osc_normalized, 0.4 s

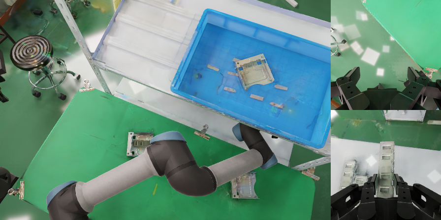R 832 -796 -44, 32 -45 -83, -94 -29 -20, 29. L 329 251 324, -1 -1 -100, -65 -76 1, 85. Camera 197 -480 1135, 37 18 -91, 44 -90 0

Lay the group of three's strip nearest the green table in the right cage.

[-0.347, 0.095, 0.145, -0.148, -0.204, 0.085, 1.00, 0.000, 0.000, 0.000, 0.000, 0.000, 0.000, -1.00]
